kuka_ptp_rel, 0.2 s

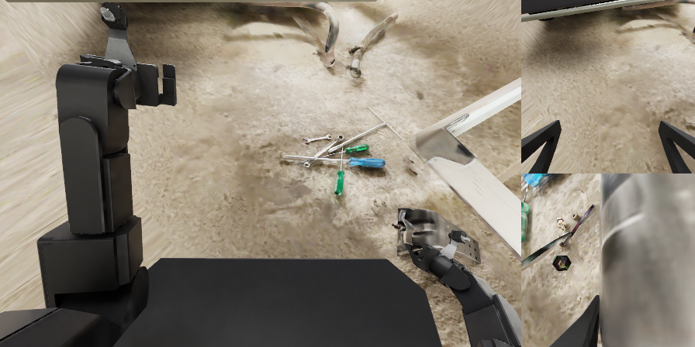R joints 10 19 -28 -49 -34 36 23, 371 -430 34, 68 16 -71, -26 -86 -44, 16. L joints 18 -10 1 112 4 -2 -73, 605 255 450, 83 6 -55, -1 -99 -13, 99. Torso joints 326. Base. Camera 220 27 756, 49 0 -87, 0 -100 0

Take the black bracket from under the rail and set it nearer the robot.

R: PTP_REL {A1 0.12, A2 -0.07, A3 0.01, A4 -0.21, A5 -0.03, A6 -0.03, A7 0.00}
R: GRIP(8.3)
